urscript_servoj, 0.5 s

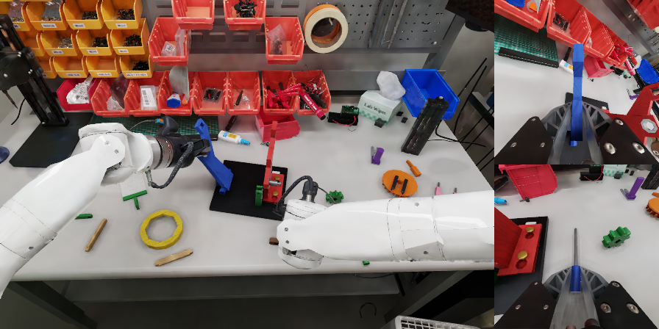R joints 23 -70 -40 -107 155 -20 -61, 525 -67 12, 66 -12 -74, -18 -98 0, 14. L joints -157 27 153 -93 -128 34 27, 618 203 117, 68 -42 -60, -6 -85 53, 12. Camera 85 38 672, 67 7 -74, 10 -99 0
servoj([0.4098, -1.2287, -0.6925, -1.8701, 2.7109, -0.3533, -1.0580]) # right
rq_move(213) # right
servoj([-2.7425, 0.4693, 2.6661, -1.6159, -2.2373, 0.6015, 0.4767]) # left
rq_move(218) # left

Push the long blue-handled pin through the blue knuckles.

servoj([0.4637, -1.2060, -0.6725, -1.9215, 2.7340, -0.3380, -1.0825]) # right
rq_move(255) # right
rq_move(255) # left
